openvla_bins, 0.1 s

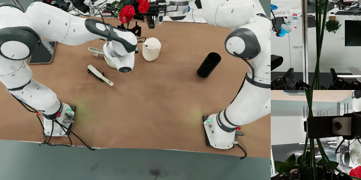R -52 -444 867, -98 16 -11, 19 88 -44, 38. L -34 -414 945, 4 -89 46, -100 -4 0, 72. Camera 1030, 1 -45 -89

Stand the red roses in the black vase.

128 128 128 128 128 128 0 128 128 128 128 128 128 216
